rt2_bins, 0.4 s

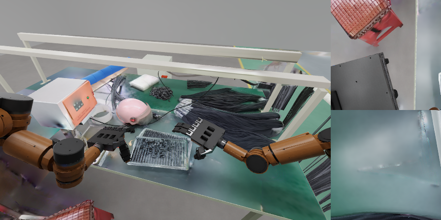R 589 -157 128, 13 3 -99, -97 -21 -14, 150, tips -94 -45 167, -183 -206 116, -160 -231 112, -37 -91 42, -19 -109 35. L 550 216 129, -20 -23 -95, 85 43 -29, 151, tips -93 46 167, -184 208 114, -160 232 110, -37 90 43, -19 109 35. Base. Head 0 39. Camera 95 -1 787, 78 0 -63, 0 -100 0

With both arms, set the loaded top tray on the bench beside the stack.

0 128 128 128 128 128 128 0 128 128 128 128 128 128 128 128 128 128 128 128 128 128 128 128 128 128 128 128 128 0 128 128 128 128 128 128 128 128 128 128 128 128 128 128 128 139 129 128 128 128
